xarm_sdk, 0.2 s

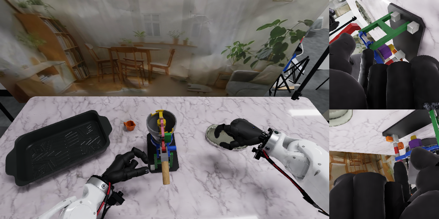R 456 -212 154, -17 77 -61, -92 -35 -18, 19, tips -14 -134 184, 0 -163 191, -24 -135 99, -2 -129 88, 10 -129 84. L 368 47 135, 10 -99 -2, 93 10 -36, 19, tips -11 142 196, 0 163 186, -23 135 90, -9 132 79, 7 126 76. Camera 96 -11 705, 68 0 -73, 0 -100 1
right.set_servo_cartesian([456.2, -211.9, 154.0, -163.3, 50.2, -56.0])
right.set_gripper_position(166)
right.move_thumb(-14.4, -134.0, 184.3)
right.move_index(0.3, -162.7, 191.5)
right.move_middle(-23.8, -134.8, 98.7)
right.move_ring(-2.4, -129.1, 88.3)
right.move_little(10.3, -128.7, 84.2)
left.set_servo_cartesian([367.9, 46.9, 134.7, -93.0, 68.9, -176.9])
left.set_gripper_position(178)
left.move_thumb(-11.2, 142.1, 195.6)
left.move_index(0.3, 163.0, 185.5)
left.move_middle(-22.6, 134.6, 89.7)
left.move_ring(-9.5, 132.1, 79.2)
left.move_little(6.8, 125.9, 75.8)

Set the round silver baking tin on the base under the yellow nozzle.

right.set_servo_cartesian([462.9, -233.6, 141.7, -165.3, 41.6, -56.4])
right.set_gripper_position(195)
right.move_thumb(-14.3, -134.0, 184.2)
right.move_index(0.4, -162.5, 191.4)
right.move_ring(-2.5, -129.2, 88.2)
left.set_servo_cartesian([367.8, 46.8, 134.9, -92.9, 68.9, -176.8])
left.set_gripper_position(215)
left.move_thumb(-10.7, 142.7, 195.3)
left.move_index(0.6, 162.3, 185.1)
